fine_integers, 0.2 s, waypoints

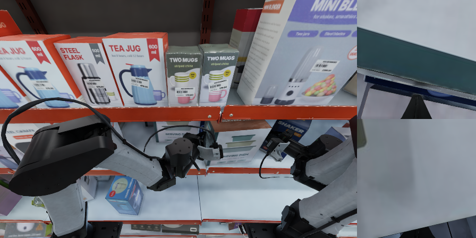R 315 -329 494, 79 62 3, 14 -23 96, 0. L 290 -82 499, 84 -54 -3, -19 -25 -95, 0. Camera -76 12 883, 77 1 -64, 1 -100 -1
31525,-32887,49441,10648,16007,18813,0,28968,-8230,49927,-12055,15566,-18030,0

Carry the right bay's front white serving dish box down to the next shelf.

31857,-34087,49059,11136,15494,18486,0,28978,-8211,49932,-12047,15556,-18026,0
